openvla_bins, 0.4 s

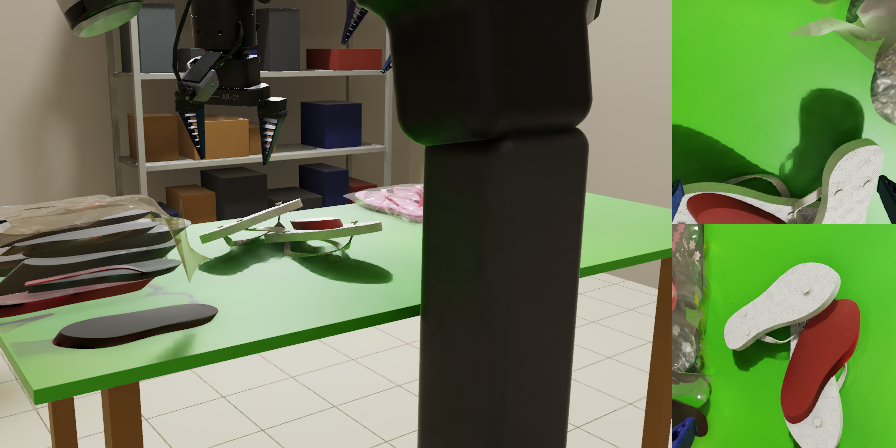R 53 -306 1316, -56 81 18, 70 34 63, 103. L -151 -100 1072, 0 95 31, -93 -12 34, 102. Camera 347, 0 -97 -23

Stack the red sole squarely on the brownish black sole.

128 128 128 128 128 128 255 148 122 158 132 103 120 255
